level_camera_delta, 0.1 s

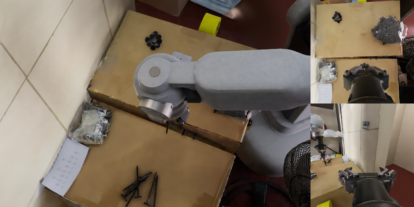R 17 764 773, -74 25 -62, -64 -1 76, 102. L 35 850 327, 6 98 17, 92 1 -38, 4. Camera 961, 0 92 40, 100 0 0

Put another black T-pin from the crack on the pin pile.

L502502499499500499496
